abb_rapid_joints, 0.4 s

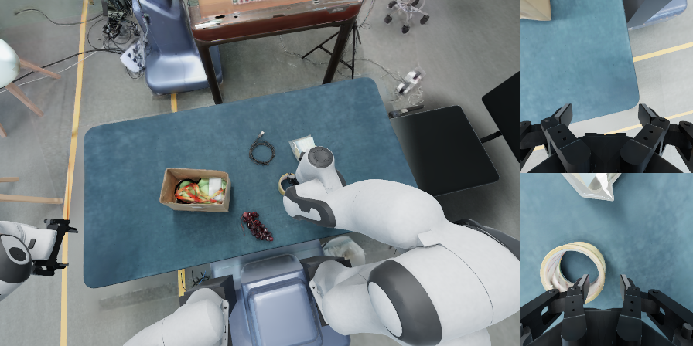R joints 15 -3 -8 -162 -2 159 -8, 369 -210 75, 1 0 -100, -49 -87 0, 40. L joints 15 -27 28 -142 16 116 91, 281 543 287, -5 1 -100, -97 23 5, 85. Camera 160 0 1022, 30 -6 -95, -20 -98 0
T_ROB_R: MoveAbsJ [14.5,-3.2,-8.5,-161.7,-1.9,159.1,-8.1], vmax, fine, tool0;
T_ROB_R: g_MoveTo 40.0;
T_ROB_L: MoveAbsJ [14.9,-26.9,27.9,-142.4,15.9,115.6,91.2], vmax, fine, tool0;
T_ROB_L: g_MoveTo 84.7;

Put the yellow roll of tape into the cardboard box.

T_ROB_R: MoveAbsJ [14.8,3.5,-8.1,-160.0,1.9,163.5,-11.3], vmax, fine, tool0;
T_ROB_R: g_MoveTo 39.9;
T_ROB_L: MoveAbsJ [14.9,-27.4,27.9,-142.8,16.0,115.8,91.2], vmax, fine, tool0;
T_ROB_L: g_MoveTo 84.9;
